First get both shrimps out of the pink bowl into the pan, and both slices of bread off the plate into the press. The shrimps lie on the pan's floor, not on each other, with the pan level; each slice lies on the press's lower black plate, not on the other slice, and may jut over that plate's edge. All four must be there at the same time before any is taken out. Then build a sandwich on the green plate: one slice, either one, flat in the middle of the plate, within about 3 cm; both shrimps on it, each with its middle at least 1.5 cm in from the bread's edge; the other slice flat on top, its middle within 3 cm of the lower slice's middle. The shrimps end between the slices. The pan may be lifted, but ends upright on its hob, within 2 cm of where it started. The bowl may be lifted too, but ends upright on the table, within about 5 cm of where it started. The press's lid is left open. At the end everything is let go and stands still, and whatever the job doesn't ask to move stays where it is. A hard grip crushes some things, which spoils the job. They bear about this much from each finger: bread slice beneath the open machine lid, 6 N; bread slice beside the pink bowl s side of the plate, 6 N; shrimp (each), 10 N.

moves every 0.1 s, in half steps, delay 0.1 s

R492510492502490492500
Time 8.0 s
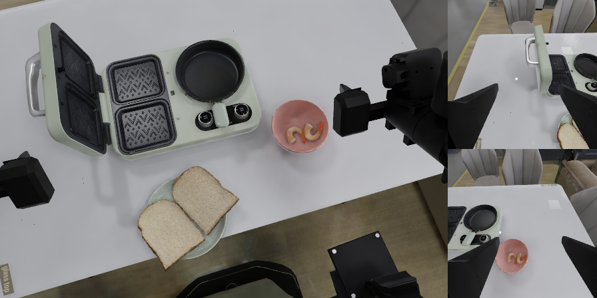C571 R557621320481560578597500524086 L416616285482564575597500523086

R481518483506478485500
R463538467511458470500
R450552458515442460500
R435570444522424448500
R427578434528412443500
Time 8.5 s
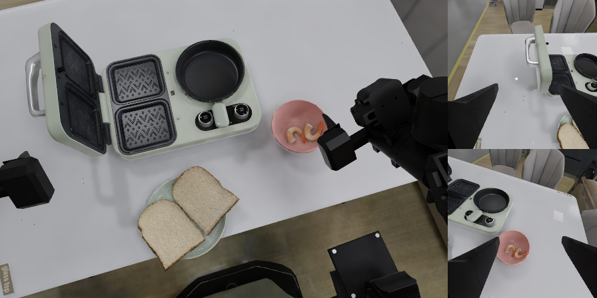C571 R549630312469559574581476553086 L416616285482564575597500523086

R420584428536404443500
R422582429542402444500
R422586430547402447500
R422584429552402453500
R424582429555402459500
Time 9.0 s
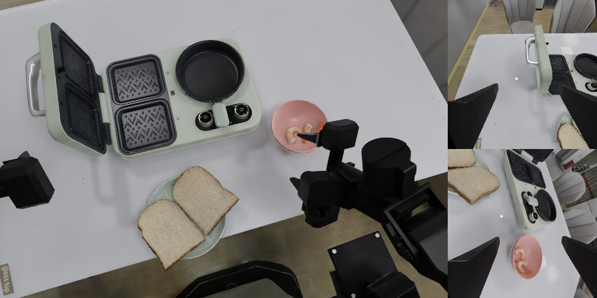C571 R530651294441559555499431572086 L416616285482564575597500523086

R424580429558404462500
R436570440552418471500
R444558448546430480500
R463538467531454489500
R475528476522468493500
